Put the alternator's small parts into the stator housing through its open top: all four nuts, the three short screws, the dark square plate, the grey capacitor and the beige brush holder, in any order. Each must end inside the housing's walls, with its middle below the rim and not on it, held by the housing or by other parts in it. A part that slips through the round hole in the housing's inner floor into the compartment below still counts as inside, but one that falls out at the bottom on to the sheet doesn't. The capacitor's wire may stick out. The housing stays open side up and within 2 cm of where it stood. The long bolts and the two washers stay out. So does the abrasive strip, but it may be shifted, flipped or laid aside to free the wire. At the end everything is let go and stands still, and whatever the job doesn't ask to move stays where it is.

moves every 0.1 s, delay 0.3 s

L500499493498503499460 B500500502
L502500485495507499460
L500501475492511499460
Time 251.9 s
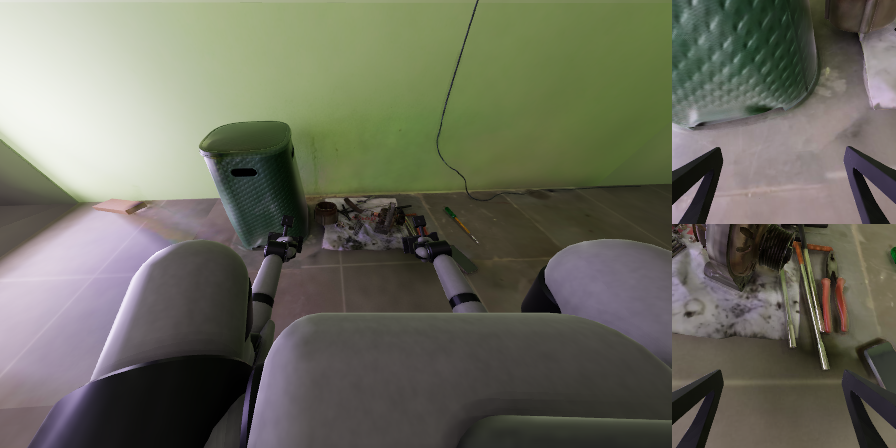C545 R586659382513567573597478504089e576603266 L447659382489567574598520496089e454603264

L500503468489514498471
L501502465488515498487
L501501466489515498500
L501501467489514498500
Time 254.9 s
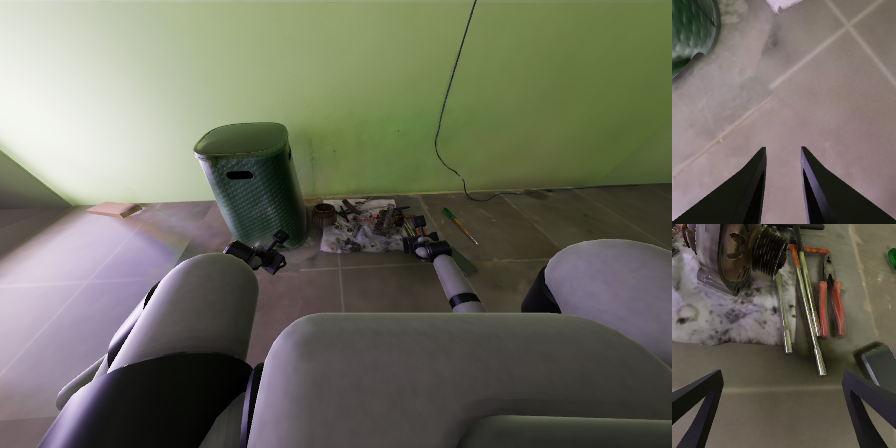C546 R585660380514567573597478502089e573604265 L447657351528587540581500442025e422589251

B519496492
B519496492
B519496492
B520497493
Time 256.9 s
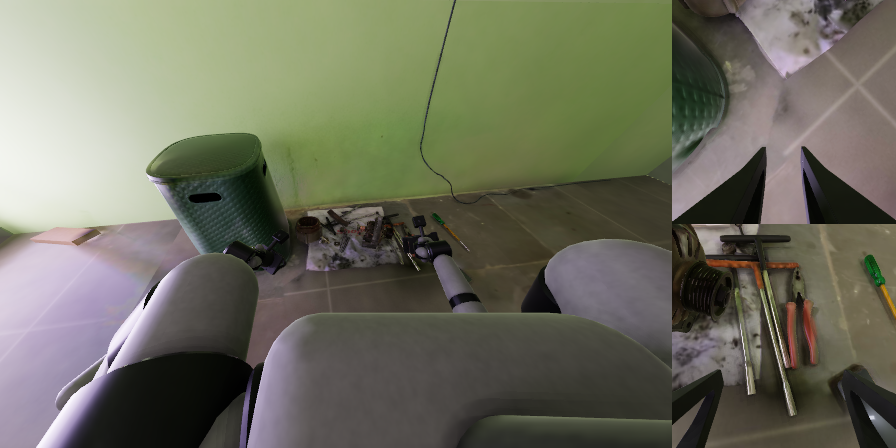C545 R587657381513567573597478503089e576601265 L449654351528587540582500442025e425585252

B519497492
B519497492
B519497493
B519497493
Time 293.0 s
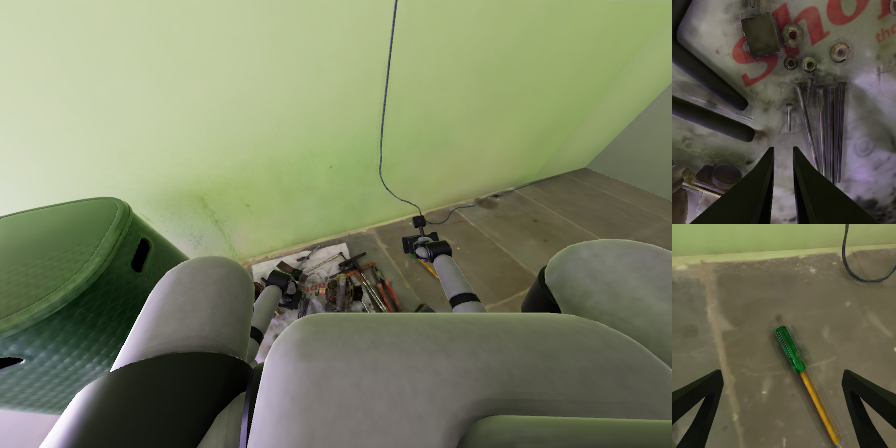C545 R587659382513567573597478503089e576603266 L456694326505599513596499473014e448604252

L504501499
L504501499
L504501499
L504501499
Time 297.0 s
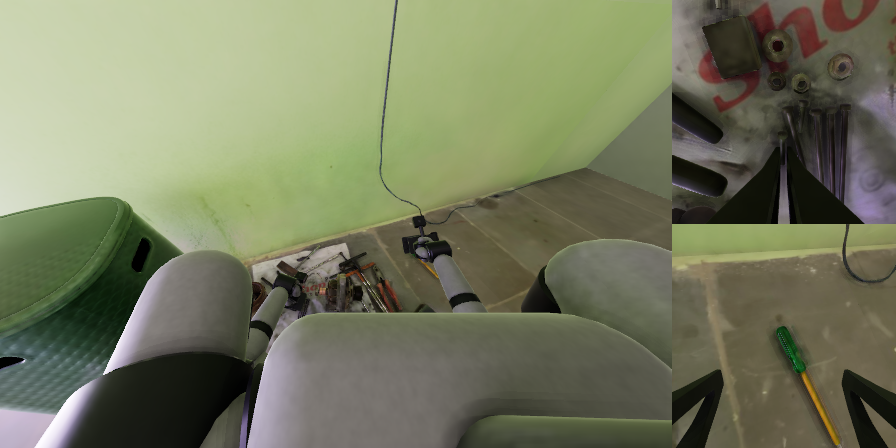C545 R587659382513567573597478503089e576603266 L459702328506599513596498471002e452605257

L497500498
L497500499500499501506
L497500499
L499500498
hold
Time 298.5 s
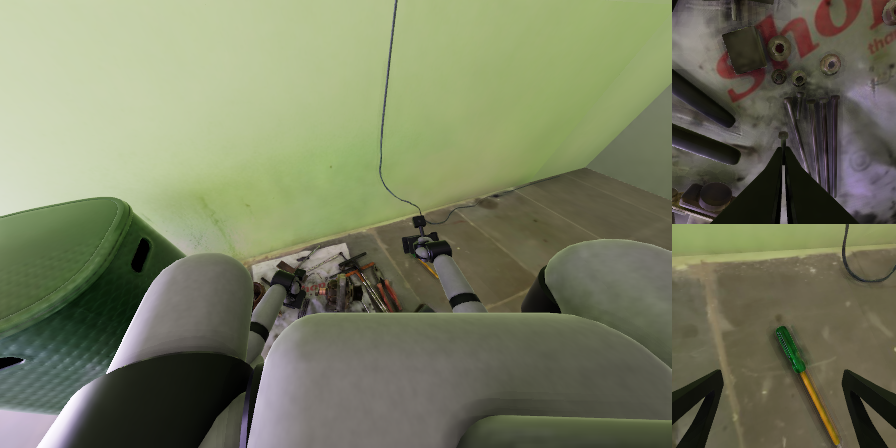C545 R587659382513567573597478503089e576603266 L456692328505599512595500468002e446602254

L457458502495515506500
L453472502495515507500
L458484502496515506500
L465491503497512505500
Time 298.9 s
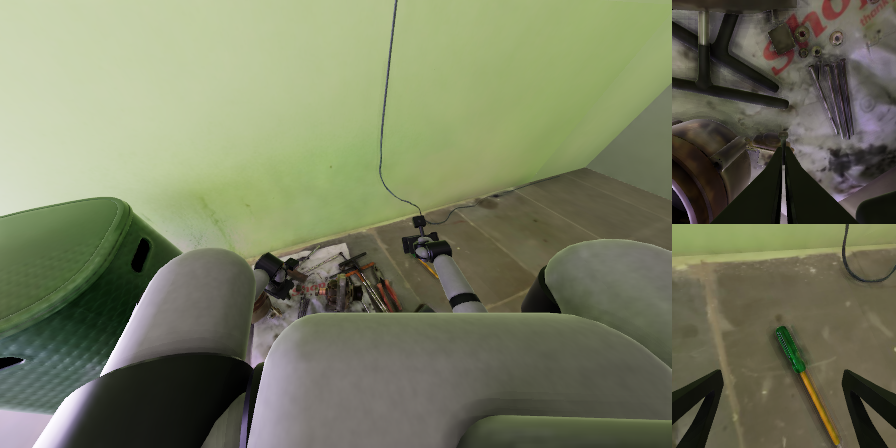C545 R587659382513567573597478503089e576603266 L444674329500600507587503450002e430590256

L464496501497511505500
L462500503497512504500
L458501503497512505500
L461507503497511505500
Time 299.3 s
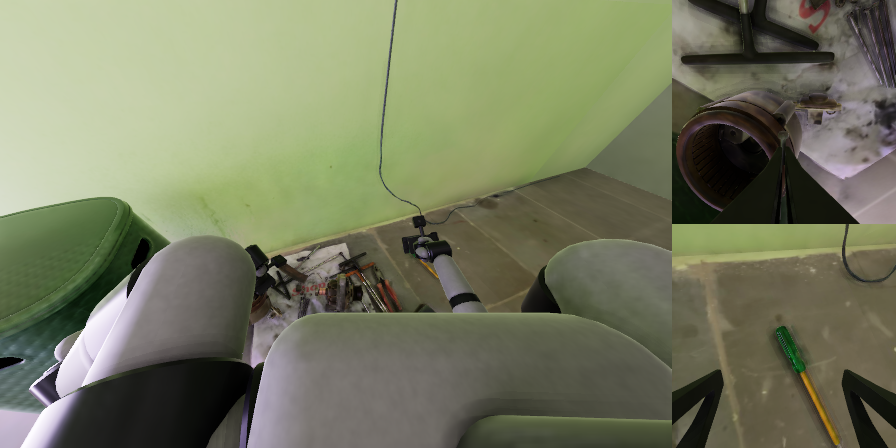C545 R587659382513567573597478503089e576603266 L431669329495600502576505435002e420577260

L466514503497511504500
L479511501497506502500
L494515500
L502520503
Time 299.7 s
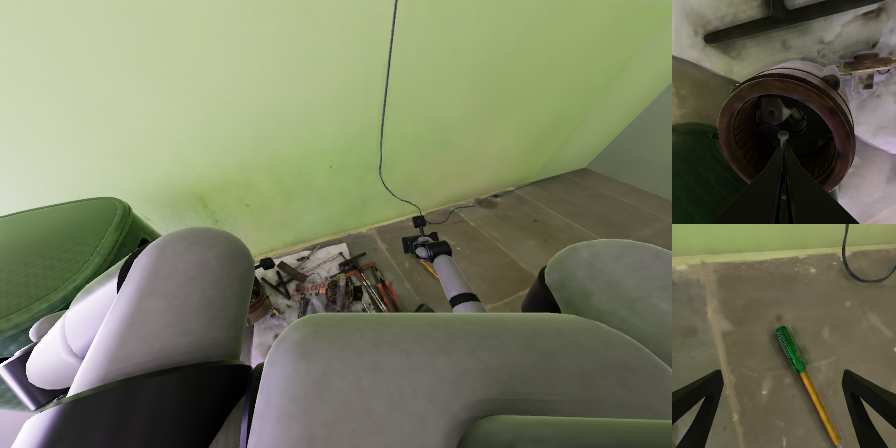C545 R587659382513567573597478503089e576603266 L414672330487599500563508423002e418572263

L501522502
L500518499
L500513501
L499509503
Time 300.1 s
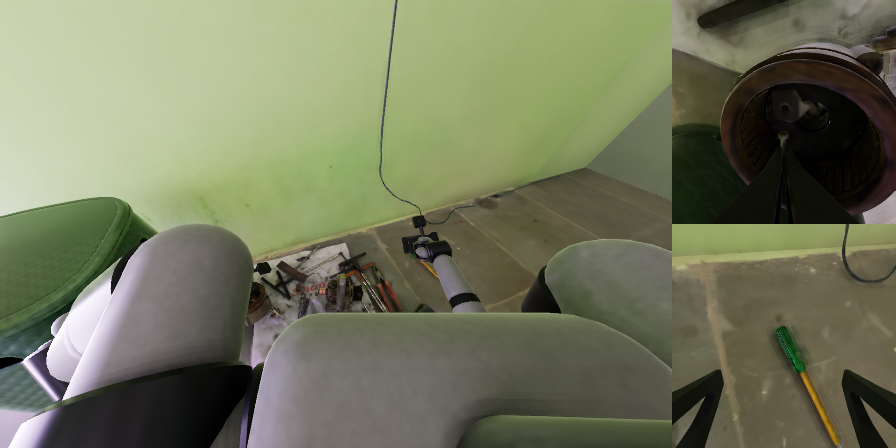C545 R587659382513567573597478503089e576603266 L412680329487599498562506422002e420574264

L499508502
L500508502
L499507502
L499507502
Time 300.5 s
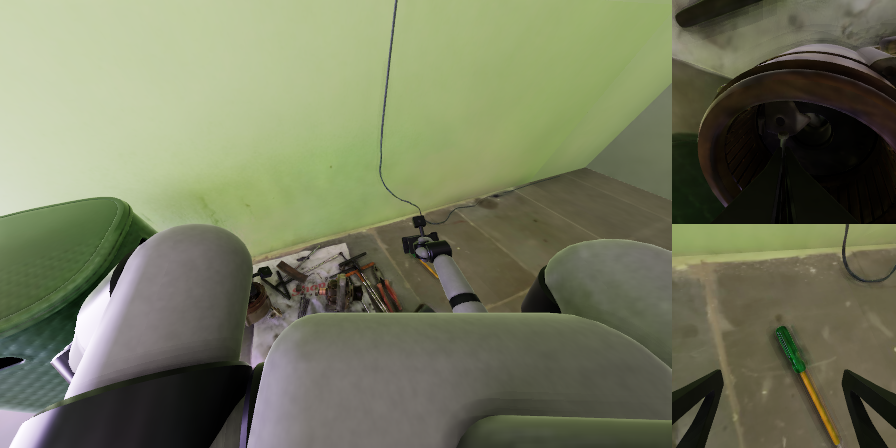C545 R587659382513567573597478503089e576603266 L412684329488599497562506422002e423578265

L499507502
L500504502
L500501503501501500514
L499500503501501500508
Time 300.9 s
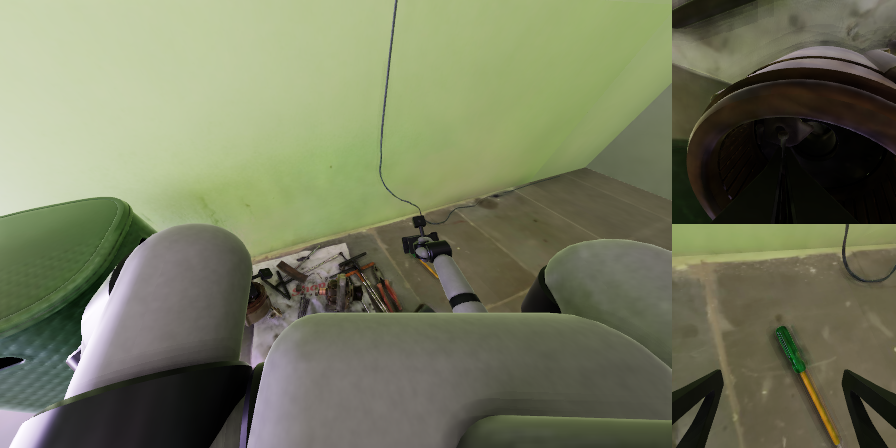C545 R587659382513567573597478503089e576603266 L411687329488599497562506422002e425579266

hold
hold
hold
hold
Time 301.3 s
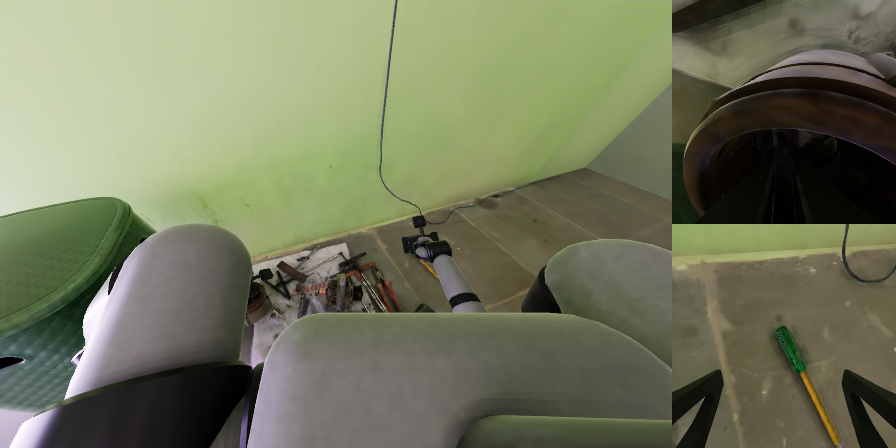C545 R587659382513567573597478503089e576603266 L411688330488599498562506421009e425580266

hold
hold
hold
hold
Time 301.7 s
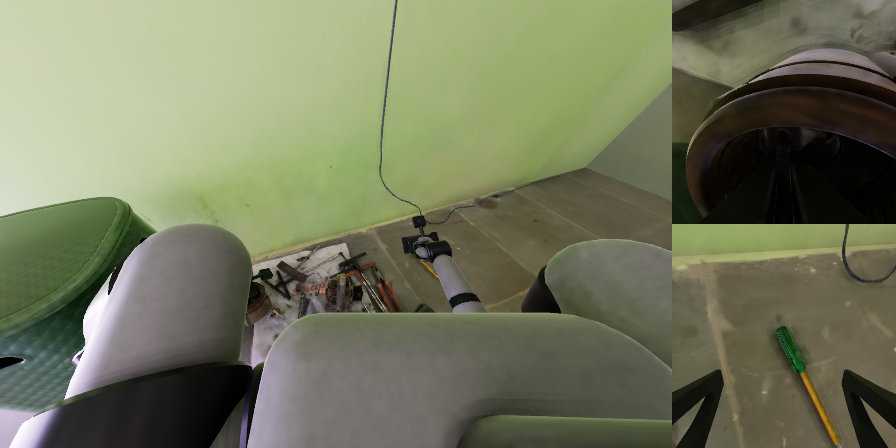C545 R587659382513567573597478503089e576603266 L411688330488599498562506421009e424579266

hold
L503487500
L505474501
L504464500
L500463498
L501471496
R505503509 L512478498499502498518
R509505518 L524480498500505495518
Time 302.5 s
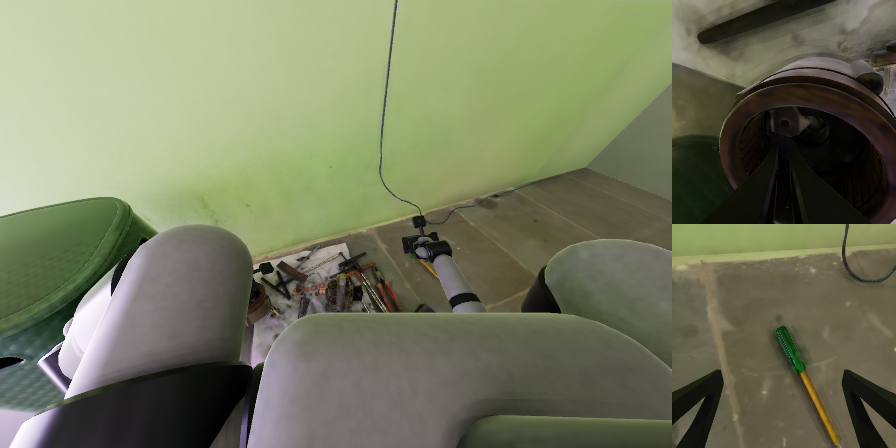C545 R587659382513567573597478503089e576603266 L414676332488599500561507421009e420574264

R507503517 L521487498500504496510
R506497519 L521496499500505495500
R507501521 L528503499500506493500
R510504521 L538504500501508491500
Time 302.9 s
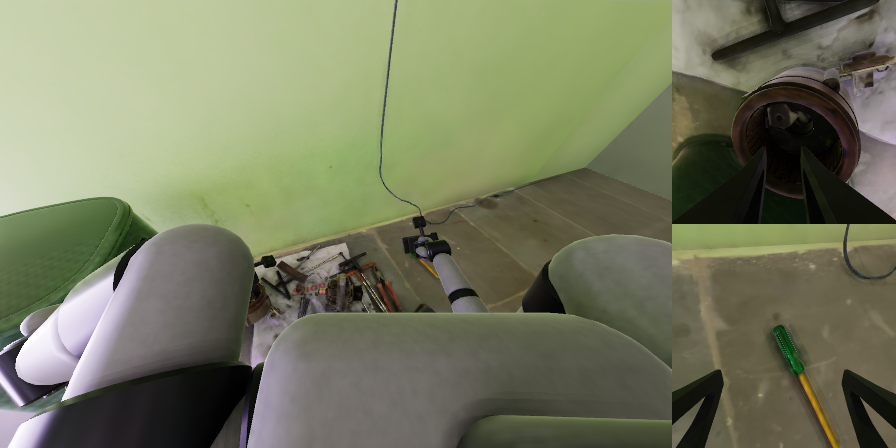C545 R590662385514568572597477503089e576600271 L421667334493600503557507418025e417568263

R509502522 L540506500501509491500
R507501524 L541509500501509490500
R506501524 L541511500501509491500
R509499523 L538514501501508492500
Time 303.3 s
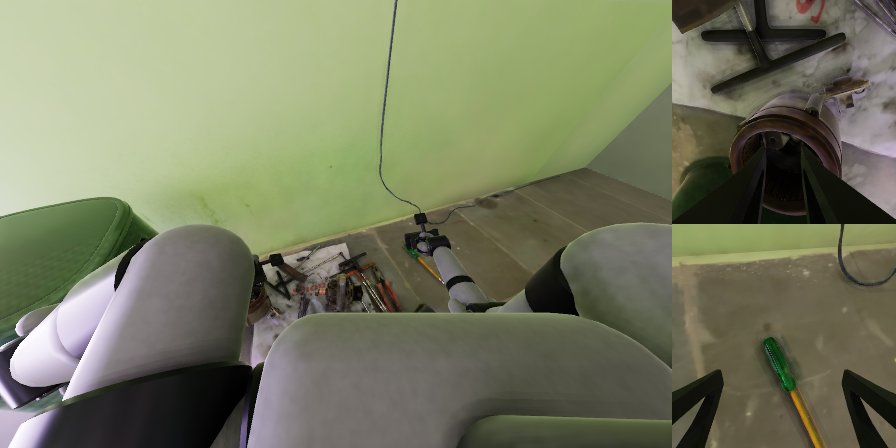C545 R594664392514568572597477503089e574594281 L431668335502600506550504413025e417569263

R501496517 L524510499500504495500
R494494518 L523512498499503496500
R489497517501498502500 L516508498499502498500
R499505514e492514508 L521512500500504497500
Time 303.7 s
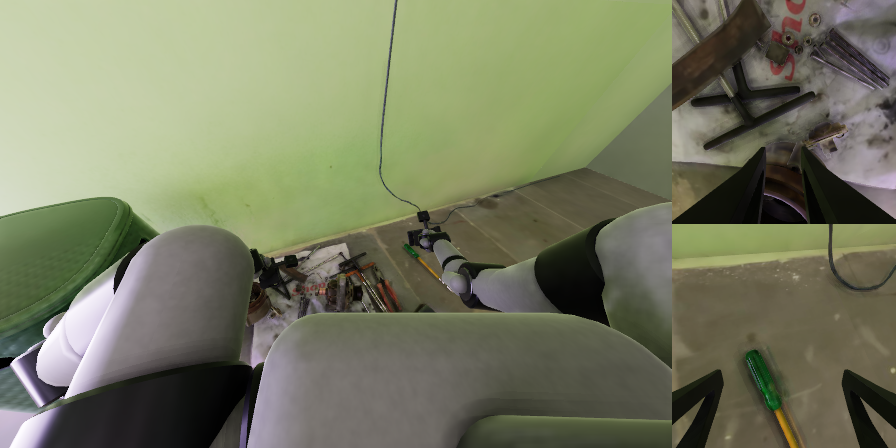C545 R601666397516568571597476501089e571585294 L445672337513599508541502409025e419573263

R503510507e494515506 L515510499500502498500
R505511509e496517506 L519516499500503497500
R500508513 L526522500500505496500
R499504514 L519518499499504496500
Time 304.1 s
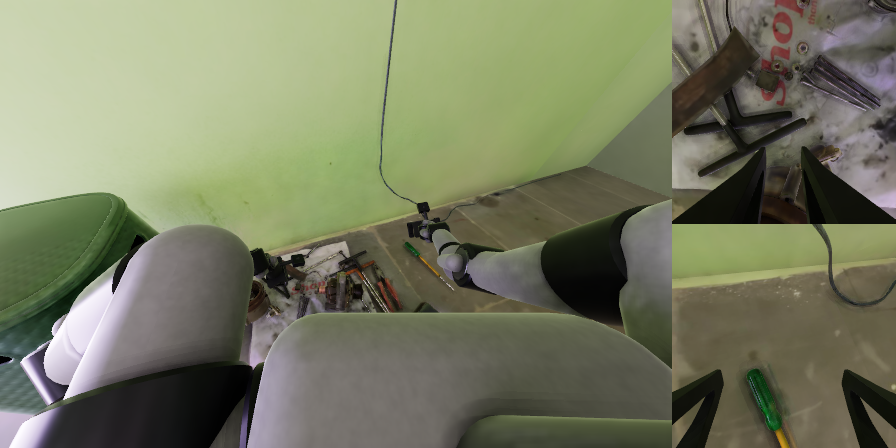C545 R602663404514567573597477502089e571582300 L454672338517598509537502407025e422577264

R504505514 L523517500500504495500
R504507507 L526520503501504496500
R502506503 L526525502500504497500
R500504501 L526523500499503497500
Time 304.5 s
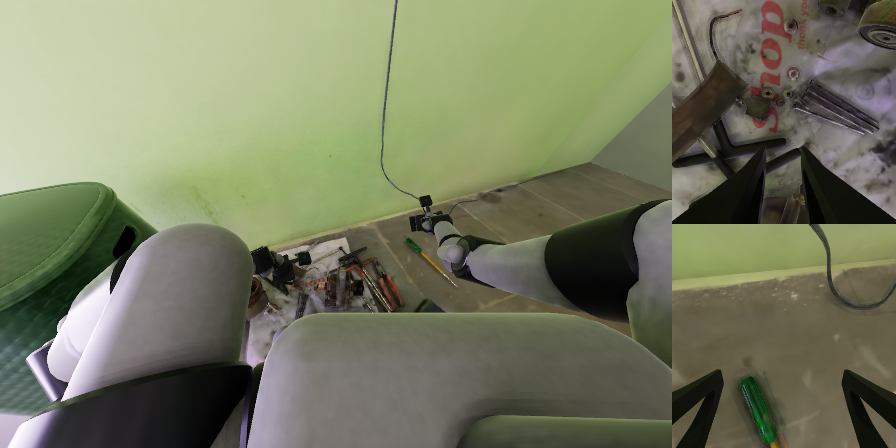C545 R599655409513567573597478503089e568578302 L458669340522597508533501406025e420576266

L518514499499502497500
L511513499
L506515498
L505515497
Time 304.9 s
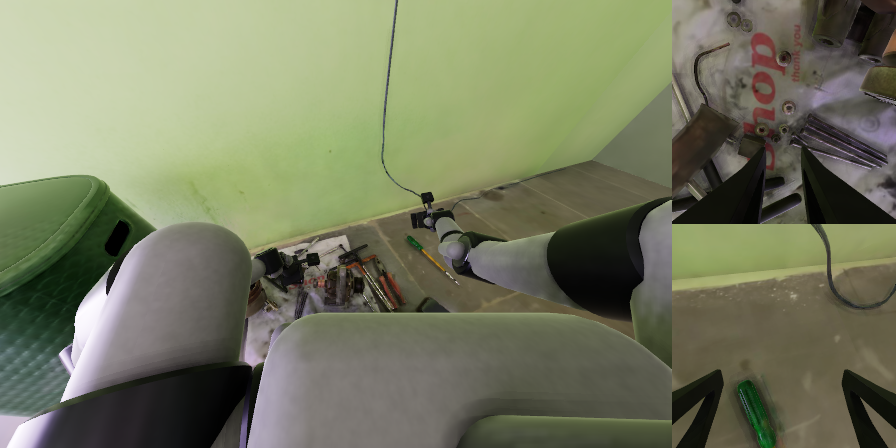C545 R601653413513567573597478503089e570577306 L468672345526596509530501405025e425580270

L506510497
L505509497
L504509497
L505510497
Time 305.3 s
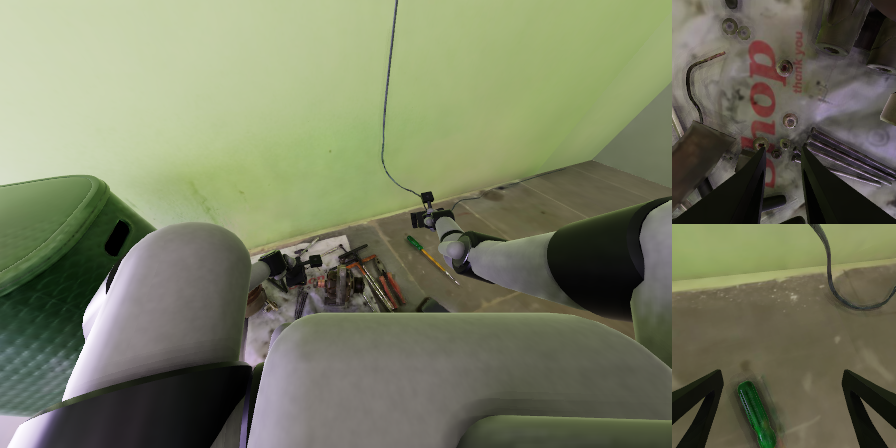C545 R601652413513567573598478503089e570576306 L469676345526596508530500404025e427583271

L505510497
L505510497
L504507497
L503504497
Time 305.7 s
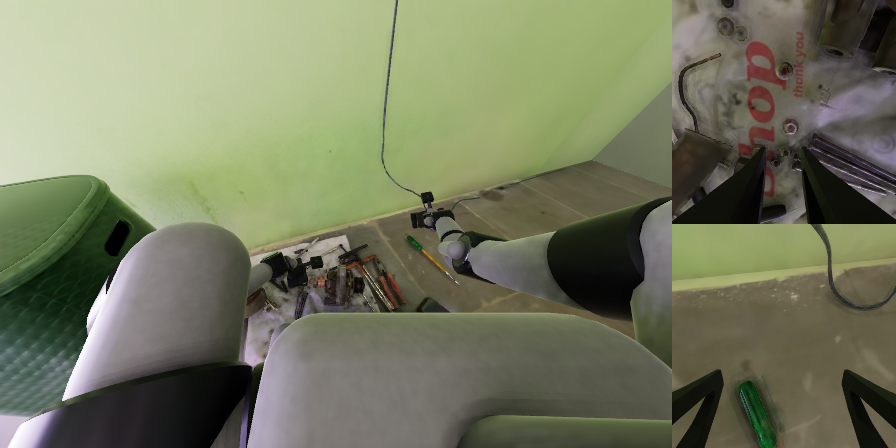C545 R601652413513567573598478503089e570576306 L470679345526596508530500404025e429584271

L502503497
L502503497
L502502498
L501502499
